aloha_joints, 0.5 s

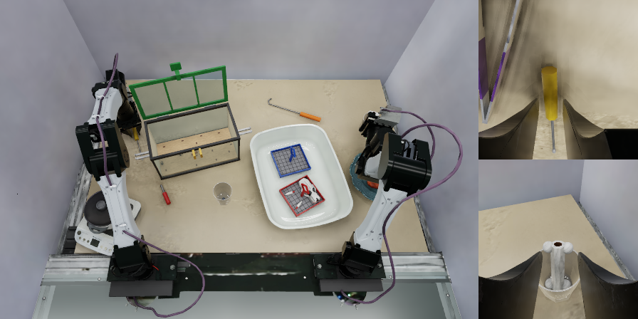R joints -18 121 44 78 0 1, 489 -461 93, 95 -30 0, -30 -95 0, 41. L joints 11 141 121 -58 -2 -8, 480 405 18, 19 8 -98, 35 -94 -1, 27. Camera -150 22 976, 47 0 -88, -1 -100 0
[0.196, 2.459, 2.108, -1.016, -0.037, -0.148, 0.31, -0.314, 2.117, 0.768, 1.353, -0.007, 0.011, 0.47]

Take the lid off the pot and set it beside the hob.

[0.207, 2.383, 2.299, -1.232, -0.031, -0.144, 0.32, -0.313, 1.833, 0.670, 1.148, -0.016, -0.025, 0.48]
